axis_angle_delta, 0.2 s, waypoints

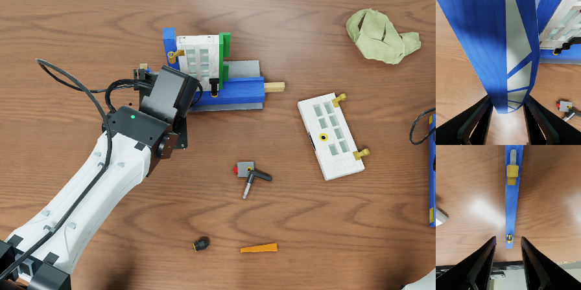R 293 -406 74, -16 -1 -99, -14 -99 3, 38. L 347 151 142, 45 15 -88, 11 -99 -11, 43. Camera 34 36 901, 34 0 -94, 0 -100 0

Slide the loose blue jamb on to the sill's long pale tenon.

right position: 0.2 -0.5 -0.8; rotation: 0.89 0.45 -0.06 2.2; gripper: 3.8
left position: 0.5 -1.2 1.7; rotation: -0.45 -0.79 0.42 6.6; gripper: 0.0
